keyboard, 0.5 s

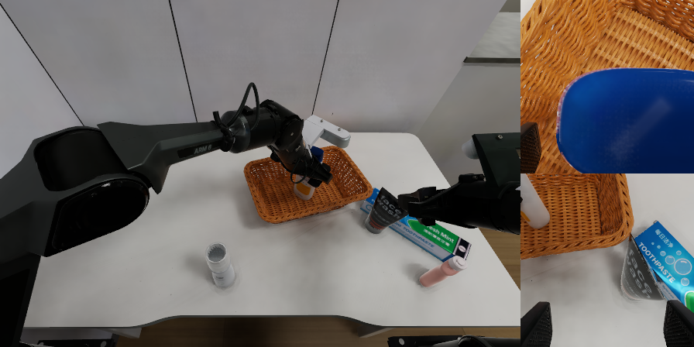R 280 326 225, -15 76 63, 98 6 17, 61. L 111 427 376, 35 87 33, 72 -3 -69, 84. Camera 552, 1 76 65, 100 -1 0

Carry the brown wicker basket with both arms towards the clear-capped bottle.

R> a3 f26 w65 k8 q2 j2 x1 L> a39 r15 s37 k11 q17 l3 x2
